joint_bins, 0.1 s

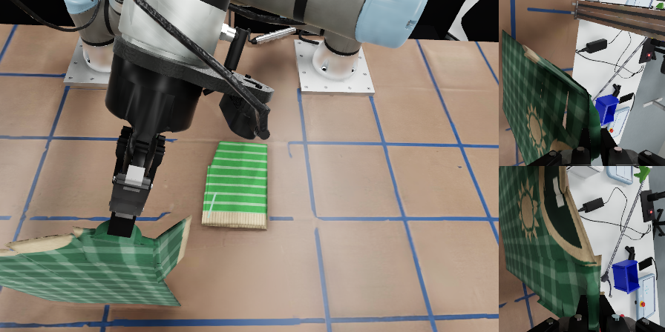R joints 81 -77 68 -117 -85 270, 742 -338 485, 57 0 -82, 82 -14 56, 12. L joints -113 -122 -45 -62 87 -117, 740 -96 486, 58 -30 -76, 81 15 56, 11. Camera 860 6 810, -50 7 -86, 3 100 7

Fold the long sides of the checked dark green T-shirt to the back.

128 128 128 128 128 128 0 128 128 128 128 128 128 0
